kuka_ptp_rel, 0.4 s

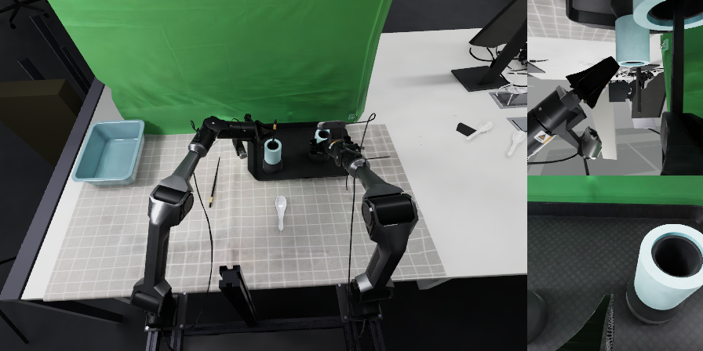R joints 4 103 -71 2 12 1, 502 -254 155, 75 6 -66, 6 -100 -2, 91. L joints -21 134 -127 -64 56 -101, 509 -57 218, 26 -88 -40, 96 27 2, 6. Camera -146 -21 950, 55 0 -84, -4 -100 -2

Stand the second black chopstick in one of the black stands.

R: PTP_REL {A1 4.92, A2 0.35, A3 -1.70, A4 0.37, A5 9.33, A6 6.03}
R: GRIP(81.3)
L: PTP_REL {A1 0.02, A2 0.19, A3 -0.44, A4 0.30, A5 0.20, A6 -0.34}
L: GRIP(23.7)
